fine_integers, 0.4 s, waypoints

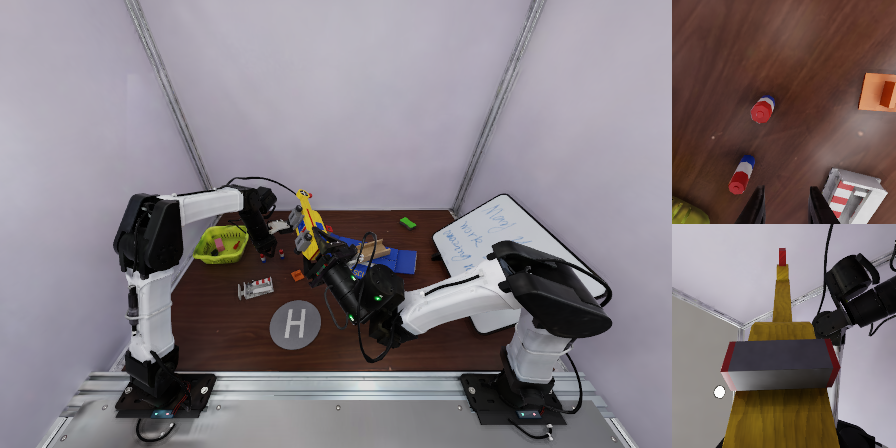R 200 56 311, 76 56 32, -7 56 -83, 44. L 388 238 79, 9 -11 -99, -83 -56 -1, 27. Camera -171 0 651, 78 1 -63, 0 -100 -1
20008,5608,31127,-9428,8314,-3709,4388,38826,23778,7883,27195,-14408,1986,2743

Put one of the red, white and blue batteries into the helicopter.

20008,5605,31139,-9419,8314,-3704,0,40667,27854,8605,26792,-14371,2623,3208
